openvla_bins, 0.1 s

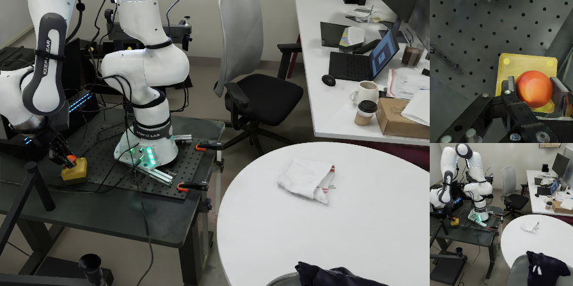R -472 58 1161, 35 65 68, 28 62 -73, 40. Camera 984, -1 -77 -64

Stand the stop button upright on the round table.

129 125 122 128 128 128 1
